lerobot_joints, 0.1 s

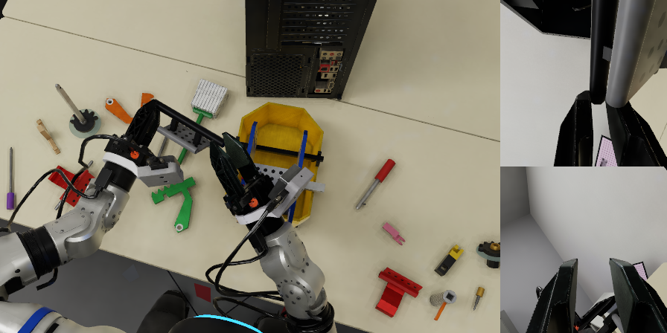R joints -34 -1 16 -24 63 21 -7, 308 80 300, 59 68 43, 76 -30 -57, 25. L joints -39 90 -50 -30 -12 29 29, 363 212 216, 99 -11 4, 3 -12 -99, 12. Camera 81 -28 942, 31 10 -95, 30 -96 0
{"right_j1.pos": -33.8, "right_j2.pos": -0.9, "right_j3.pos": 16.5, "right_j4.pos": -24.2, "right_j5.pos": 62.6, "right_j6.pos": 21.1, "right_j7.pos": -7.4, "right_grip.pos": 30, "left_j1.pos": -39.2, "left_j2.pos": 89.7, "left_j3.pos": -49.8, "left_j4.pos": -30.3, "left_j5.pos": -11.6, "left_j6.pos": 28.6, "left_j7.pos": 29.0, "left_grip.pos": 14}

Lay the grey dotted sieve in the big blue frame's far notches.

{"right_j1.pos": -33.8, "right_j2.pos": -0.2, "right_j3.pos": 17.5, "right_j4.pos": -24.6, "right_j5.pos": 62.4, "right_j6.pos": 21.0, "right_j7.pos": -7.6, "right_grip.pos": 31, "left_j1.pos": -37.2, "left_j2.pos": 85.4, "left_j3.pos": -47.2, "left_j4.pos": -33.1, "left_j5.pos": -13.8, "left_j6.pos": 34.8, "left_j7.pos": 42.4, "left_grip.pos": 0}
